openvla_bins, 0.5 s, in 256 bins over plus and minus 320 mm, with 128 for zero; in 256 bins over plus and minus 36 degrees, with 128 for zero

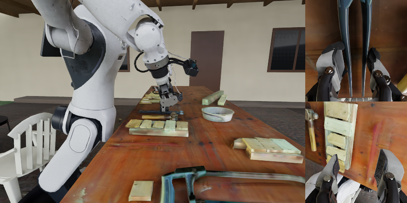R 63 -9 634, 33 75 58, 4 60 -80, 60. L 75 69 1116, 3 98 20, -13 21 -97, 35. Camera 318, 0 -98 -21

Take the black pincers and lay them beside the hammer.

128 128 128 128 128 128 128 128 122 127 128 128 127 125
